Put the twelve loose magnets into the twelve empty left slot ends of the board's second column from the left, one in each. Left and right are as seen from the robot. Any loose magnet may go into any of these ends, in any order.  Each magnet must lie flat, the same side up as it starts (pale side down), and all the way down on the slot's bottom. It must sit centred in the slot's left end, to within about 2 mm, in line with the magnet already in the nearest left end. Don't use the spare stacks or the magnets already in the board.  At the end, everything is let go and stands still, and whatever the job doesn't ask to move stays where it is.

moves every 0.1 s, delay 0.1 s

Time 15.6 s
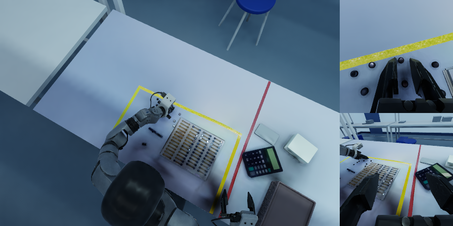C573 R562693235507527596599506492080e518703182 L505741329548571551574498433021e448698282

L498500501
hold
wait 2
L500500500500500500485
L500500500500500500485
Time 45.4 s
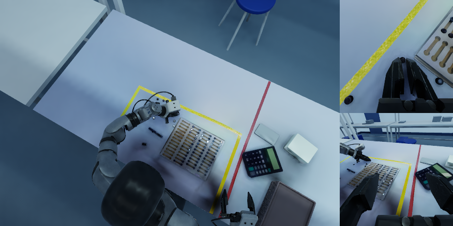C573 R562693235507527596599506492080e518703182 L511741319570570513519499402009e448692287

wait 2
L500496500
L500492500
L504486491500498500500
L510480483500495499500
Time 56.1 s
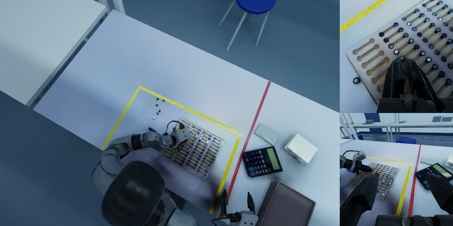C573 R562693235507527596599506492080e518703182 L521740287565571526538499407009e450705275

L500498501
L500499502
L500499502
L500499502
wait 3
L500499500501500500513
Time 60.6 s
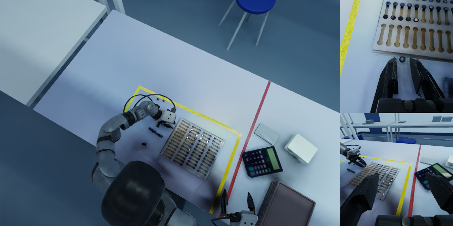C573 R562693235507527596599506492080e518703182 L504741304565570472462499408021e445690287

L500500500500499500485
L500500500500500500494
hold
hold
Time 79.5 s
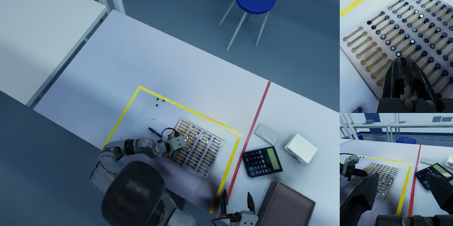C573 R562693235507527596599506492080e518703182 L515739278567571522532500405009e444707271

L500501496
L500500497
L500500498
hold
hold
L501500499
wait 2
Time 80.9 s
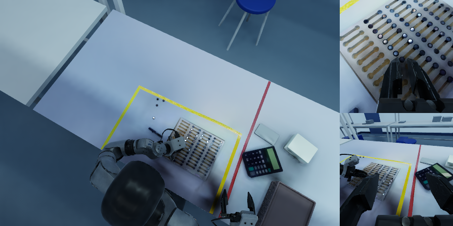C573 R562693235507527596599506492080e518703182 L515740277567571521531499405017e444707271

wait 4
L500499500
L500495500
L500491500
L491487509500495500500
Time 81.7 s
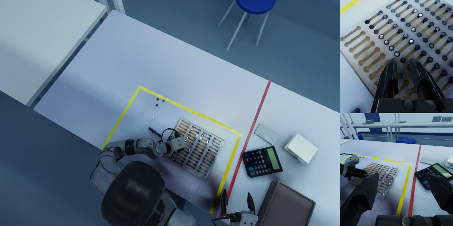C573 R562693235507527596599506492080e518703182 L515739278566572522532500405021e444707271

L483485517500490499500
L466488534500482499500
L454493546500476500500
L447496555500472499500
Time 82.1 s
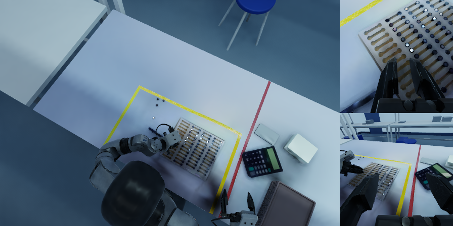C573 R562693235507527596599506492080e518703182 L507736286562572532546500411021e439707270

L448496557500471497500
L451498555501473498500
L455501551501475498500
L466503538501481499500
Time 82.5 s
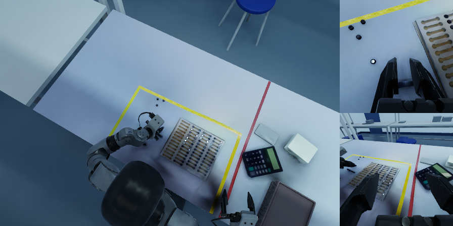C573 R562693235507527596599506492080e518703182 L490736304548572550572500431021e429704267

L473504528501486499500
L483505517501492500500
L488506512501494501500
L493506507501497501500
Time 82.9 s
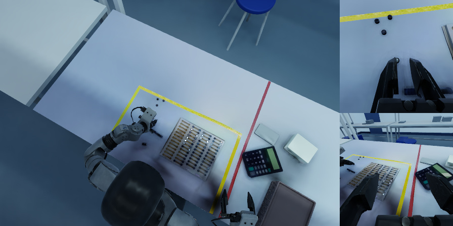C573 R562693235507527596599506492080e518703182 L483738311542571556581498442021e427703266

L495506504
L496506502
L496506502
L496505502
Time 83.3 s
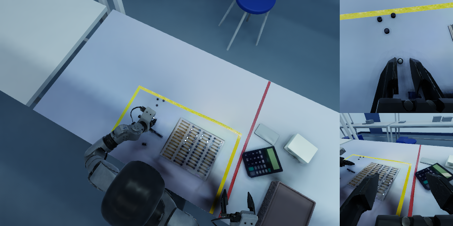C573 R562693235507527596599506492080e518703182 L483740312541571557582498443021e427703266

L496504502
L496502501
L496502501
L496501501
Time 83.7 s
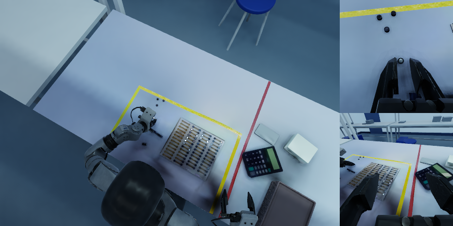C573 R562693235507527596599506492080e518703182 L483741312541571557582498443021e427703266

L497500502
L497500501
L498500501
L498500501
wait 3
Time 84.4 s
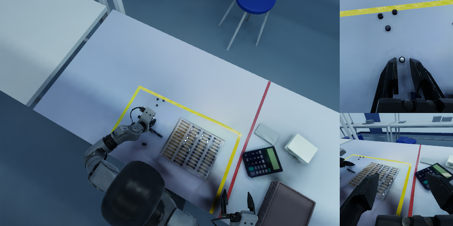C573 R562693235507527596599506492080e518703182 L482741312540571557582499443021e426703265

L500500501500500500486
L500500500500500500486
L500500500500500500494
hold
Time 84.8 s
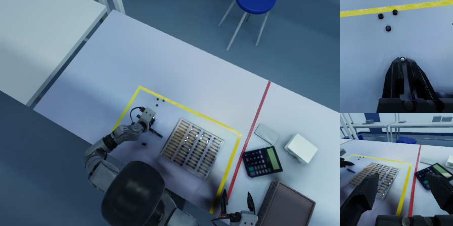C573 R562693235507527596599506492080e518703182 L482741313540571557582499443009e426703265

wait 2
L500495500
L500491500
L508487491500505500500
L517484481499510499500
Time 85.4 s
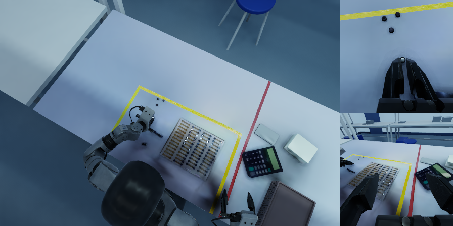C573 R562693235507527596599506492080e518703182 L481739313539571558583501444009e426703266

L532486463499519499500
L544491448499526500500
L551497438499530500500
L552500434498531500500
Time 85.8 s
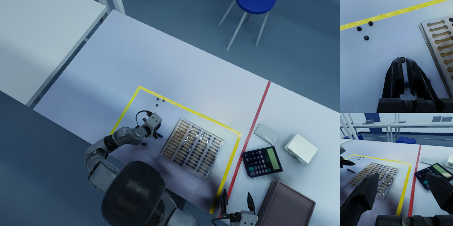C573 R562693235507527596599506492080e518703182 L492735302552570549568500427009e429703268

L548504437499529501500
L545506440500528501500
L533508453500522502500
L523508464499516502500
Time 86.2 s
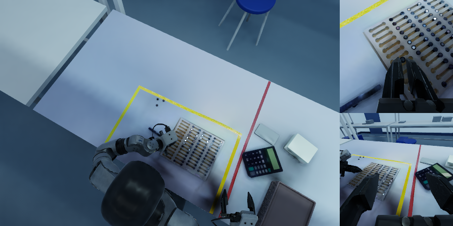C573 R562693235507527596599506492080e518703182 L509735282566570528540499408009e437706270

L512509477499510502500
L509508484499507501500
L505507491500504500500
L504506494
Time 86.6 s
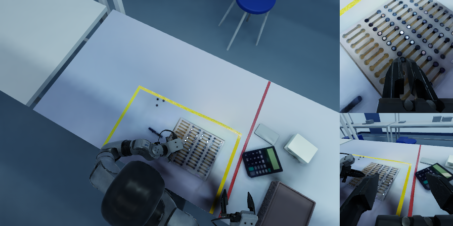C573 R562693235507527596599506492080e518703182 L512737275567571520530500404009e441707270

L504504495
L502505496
L501504496
L501504496
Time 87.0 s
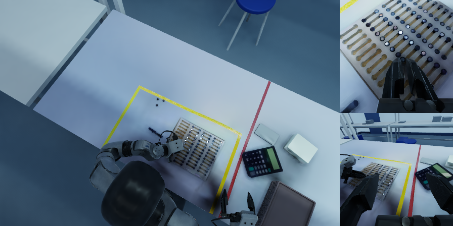C573 R562693235507527596599506492080e518703182 L513739275568571520529500404009e441707270

L501503495
L501502495
L501501495
L501501496
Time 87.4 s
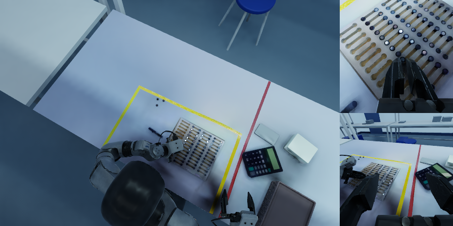C573 R562693235507527596599506492080e518703182 L513739275568571520529500404009e441707270

L501501496
L501501496
L501501497
hold
hold
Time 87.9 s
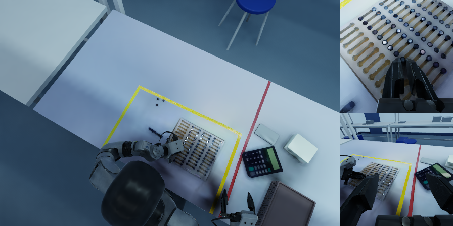C573 R562693235507527596599506492080e518703182 L513740274568571519528499404009e441707270

hold
hold
L500500500500500500513
L500500500500500500513
L500500500500500500508
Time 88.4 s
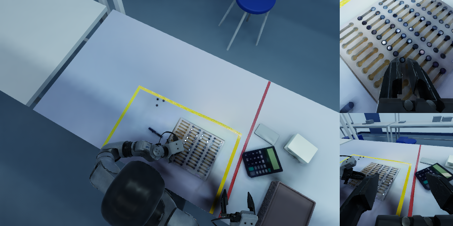C573 R562693235507527596599506492080e518703182 L513740274568571519528499404017e441707270

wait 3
L500499500
hold
L500495500
L500491500
L496486513500496500500
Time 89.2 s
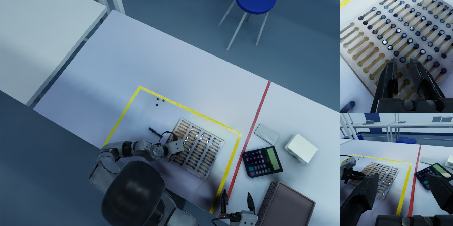C573 R562693235507527596599506492080e518703182 L513740274567571520528500404021e441707270

L493483524499492499500
L486486547499485499500
L480490564500480499500
L476495575500477499500
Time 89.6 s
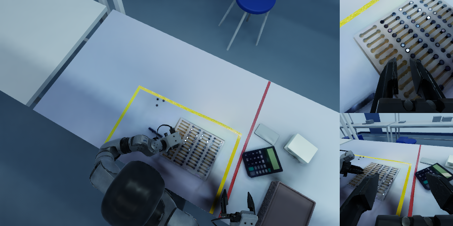C573 R562693235507527596599506492080e518703182 L510735285564572528540501408021e440706272

L476496578499476498500
L476498580500476498500
L475499582500476498500
L475501577501477499500
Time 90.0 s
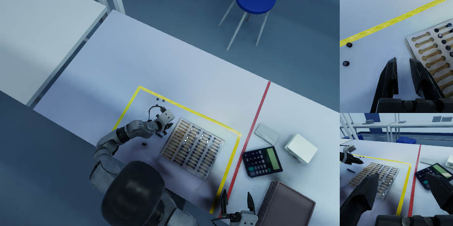C573 R562693235507527596599506492080e518703182 L502736310555572543563499422021e439702277

L474502573501478499500
L479502555501483500500
L485502540501488500500
L492502524502493499500
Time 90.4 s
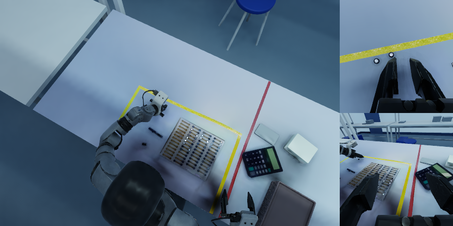C573 R562693235507527596599506492080e518703182 L495738331543573553579499438021e442698281

L495502516502495499500
L499501509502497499500
L499501507
L500498507
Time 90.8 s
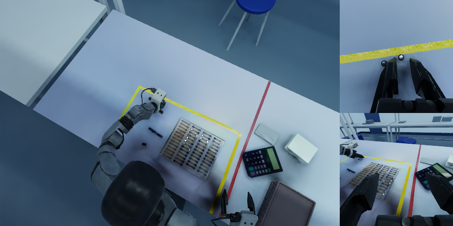C573 R562693235507527596599506492080e518703182 L494741335540573555582499442021e444698282

L500498506
L501498505
L501498505
L499498504
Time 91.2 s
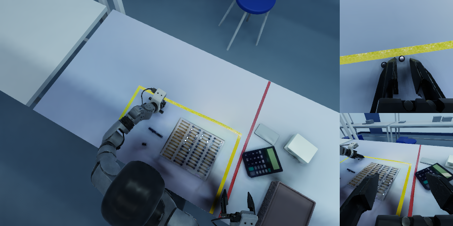C573 R562693235507527596599506492080e518703182 L494741335541572556582499443021e445698282

L499498503
L499498503
L499498503
L499498503
L499498502
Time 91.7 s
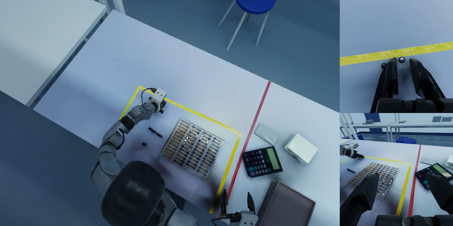C573 R562693235507527596599506492080e518703182 L494741336541571557582499443021e445698282

L499498502
L499498502
L499498501
L500498501
L500498501
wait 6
L500500501500500500485
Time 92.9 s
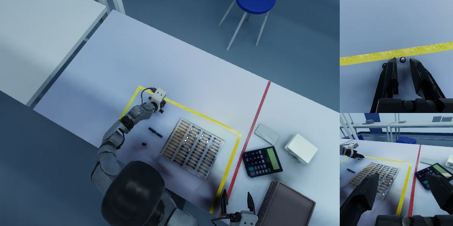C573 R562693235507527596599506492080e518703182 L494741336540572557582499443021e445698282

L500500501500500500485
L500500500500500500494
hold
hold
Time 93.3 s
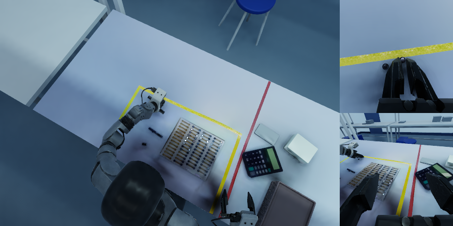C573 R562693235507527596599506492080e518703182 L494741336540571557582499443009e445698282

hold
L500496500
L500492500
L504487488500505500500
L509484475500509499500
L516487452500515499500
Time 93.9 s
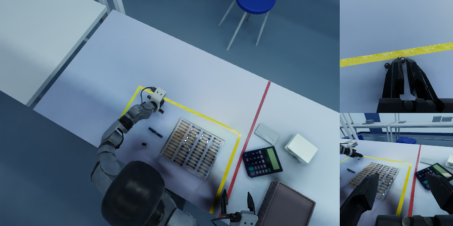C573 R562693235507527596599506492080e518703182 L494738335541571557581501441009e443698282

L521491434499520499500
L525493424499523499500
L526493422500524499500
L526498420499524499500
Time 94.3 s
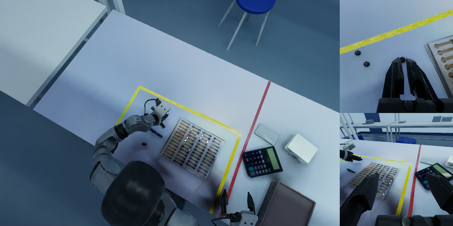C573 R562693235507527596599506492080e518703182 L499735314553571546565500424009e437701277

L525500418499525499500
L523503420499524500500
L521505422499523500500
L515506439499518501500
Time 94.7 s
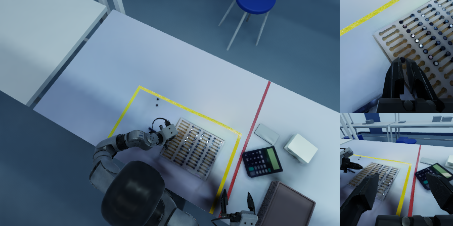C573 R562693235507527596599506492080e518703182 L508735287565571529541499409009e437705272

L510507454500513501500
L505508470500508501500
L503507478499506501500
L502507487499503500500
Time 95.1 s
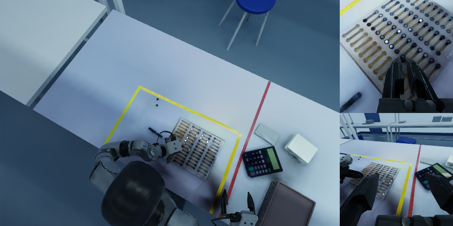C573 R562693235507527596599506492080e518703182 L511737273568571519527500404009e440707270

L501507491
L501507494
L500508494
L499507494
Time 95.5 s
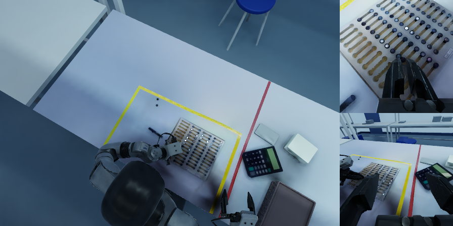C573 R562693235507527596599506492080e518703182 L512738272569570518526500403009e440707269

L499506495
L499505495
L499504495
L499503495
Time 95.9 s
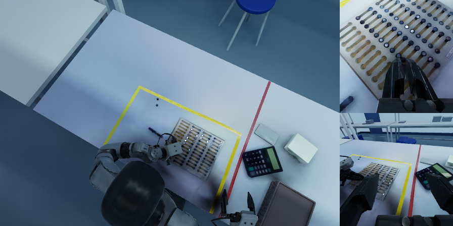C573 R562693235507527596599506492080e518703182 L512739272569570518526500403009e440707269

L499503495
L499503495
L499502496
L500501497
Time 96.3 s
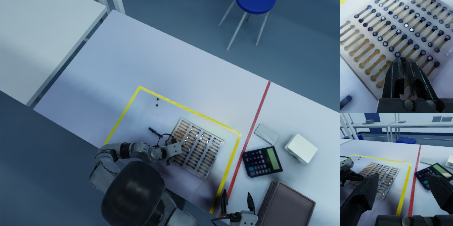C573 R562693235507527596599506492080e518703182 L511740271568571518526500403009e439707269

L500501498
hold
hold
hold
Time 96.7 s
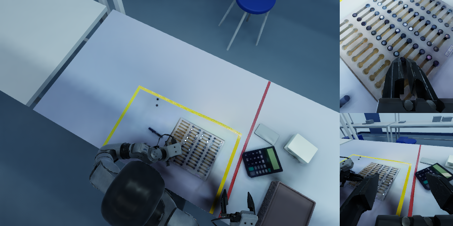C573 R562693235507527596599506492080e518703182 L511740271568571518525499403009e439708269

hold
L500500500500500500513
L500500500500500500513
L500500500500500500508
hold
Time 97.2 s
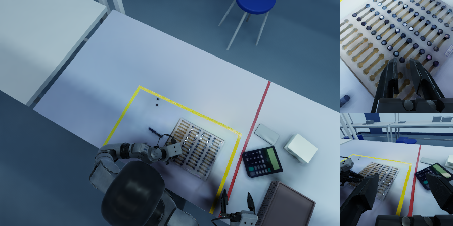C573 R562693235507527596599506492080e518703182 L511740271568571518525499403021e439708269

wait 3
L500499500
L500495500
L500491500
L495486512500496500500
L491484522499491500500
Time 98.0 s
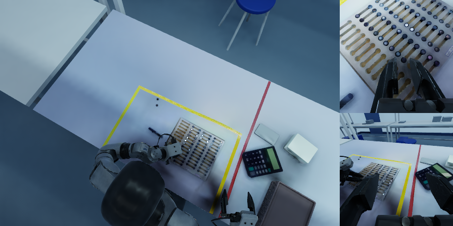C573 R562693235507527596599506492080e518703182 L511738272567571519527500404021e439707269

L481487545500484499500
L472491560500479499500
L468495571500475499500
L469496574499473498500
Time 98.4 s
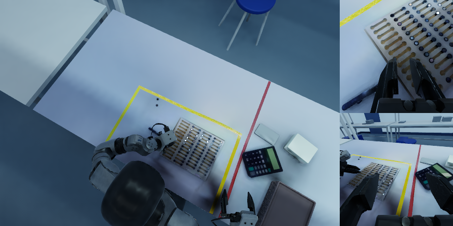C573 R562693235507527596599506492080e518703182 L504735287562571532545501411021e435705270

L467499576499473499500
L466500577499473499500
L468501572500475499500
L469502567501476499500
